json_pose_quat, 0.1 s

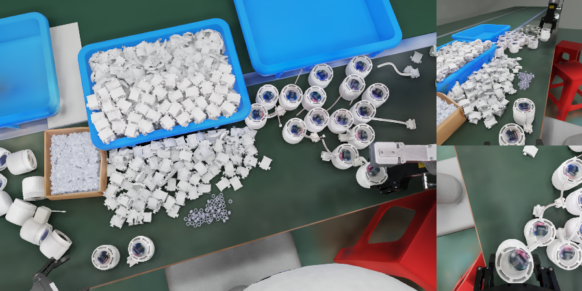R 252 -336 109, 9 40 -91, 97 -23 0, 54. L 186 343 106, 39 -82 -42, -91 -42 0, 69. Camera 181 37 952, 24 -5 -97, -22 -97 0
{"right": {"position": [0.252, -0.336, 0.109], "rotation": [0.133, -0.767, -0.606, -0.164], "gripper": 0.054}, "left": {"position": [0.186, 0.343, 0.106], "rotation": [0.287, 0.712, -0.453, 0.454], "gripper": 0.069}}

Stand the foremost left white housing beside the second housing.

{"right": {"position": [0.257, -0.302, 0.121], "rotation": [0.137, -0.752, -0.623, -0.167], "gripper": 0.013}}
